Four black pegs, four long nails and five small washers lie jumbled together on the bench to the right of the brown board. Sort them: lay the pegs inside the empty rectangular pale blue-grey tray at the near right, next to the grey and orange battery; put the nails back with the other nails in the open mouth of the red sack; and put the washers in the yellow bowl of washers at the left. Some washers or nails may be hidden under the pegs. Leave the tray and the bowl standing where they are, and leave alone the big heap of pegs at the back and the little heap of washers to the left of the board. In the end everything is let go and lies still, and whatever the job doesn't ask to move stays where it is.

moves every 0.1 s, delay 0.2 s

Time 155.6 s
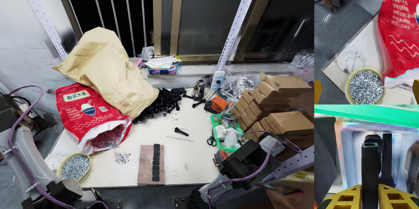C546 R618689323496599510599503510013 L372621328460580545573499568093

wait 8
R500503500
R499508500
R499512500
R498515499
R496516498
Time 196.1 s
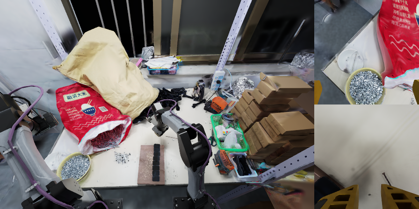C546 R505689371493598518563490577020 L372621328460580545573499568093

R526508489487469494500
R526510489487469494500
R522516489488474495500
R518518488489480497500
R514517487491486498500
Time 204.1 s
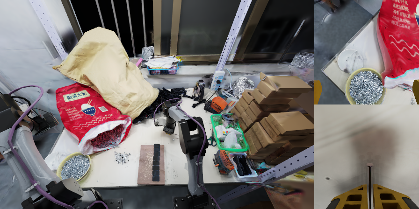C546 R517697376499600503533497594002 L372621328460580545573499568093

R470474478502529511499
R470482478502530511499
R469483483504530513499
R468480488507531514499
R467477492508531515499
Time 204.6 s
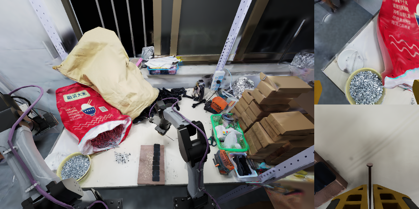C546 R505690369492599507560499580002 L372621328460580545573499568093

R466476494508531516499
R466477494508531516499
R467478494507530517499
R467478494506530517499
R467477496507530518499
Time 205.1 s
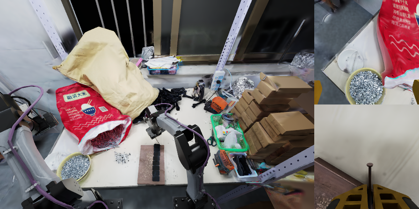C546 R492690364484598515583505556002 L372621328460580545573499568093

R467476497506530519499
R468476497506530519499
R468474499506530519499
R468474499506530520499
R469474500506530520499
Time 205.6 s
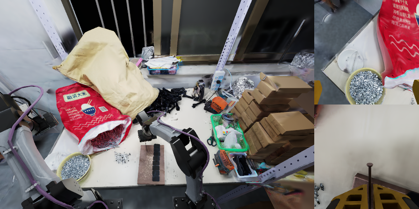C546 R478691359475594522594519527002 L372621328460580545573499568093

R470473501506530520499
R470472502506530520499
R470472503506530520499
R471473503505530521499
R472475504504530521499
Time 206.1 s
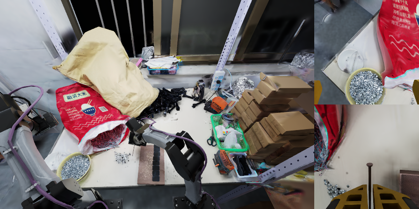C546 R464691353466589530593536498002 L372621328460580545573499568093

R472478504503529522499
R472480504502529522499
R471485505501528521499
R471490506500528521499
R470494510499527521499
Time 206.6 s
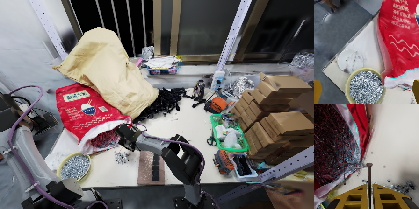C546 R450687349457581540578555472002 L372621328460580545573499568093

R469491514500527523499
R465491523502521519499
R461490530505516515499
R460489533507511512499
R468491533507508509499
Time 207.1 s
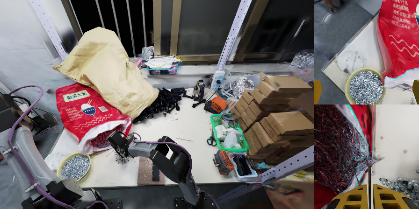C546 R439694346455577544560563451002 L372621328460580545573499568093

R476492530507506506499
R481491528507505505499
R487487525507505504499
R490486523506504504499
R491485522506504504499
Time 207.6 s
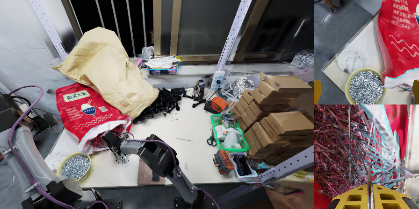C546 R426701354453574547553567448002 L372621328460580545573499568093

R492486522506504503499
R494487521506504503499
R498486519506504503499
R498486519505504503499
R497488521505504502499
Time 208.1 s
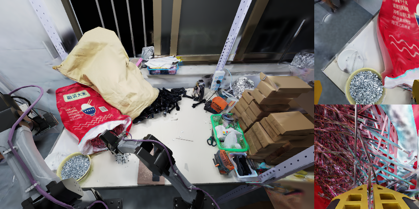C546 R422702357452573548552568449002 L372621328460580545573499568093

R497489521505504502499
R497490521506504503499
R499490521506504503499
R499490521506505503499
R500490520505505503499
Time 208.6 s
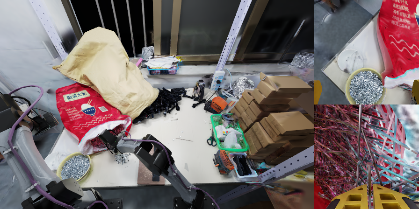C546 R421702357452574548553568449002 L372621328460580545573499568093

R500490520505505503499
R502490519505504503499
R502490519505505503499
R502490519505505503499
R502490518505504502499
R502491514505504501499
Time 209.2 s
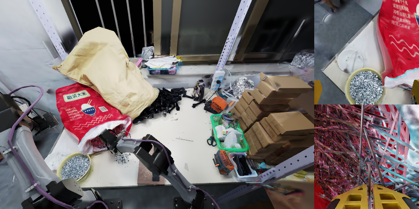C546 R420702358451573548552568449002 L372621328460580545573499568093

R502493507503502500499
R500495501
R499496498
R498496497
R498497497
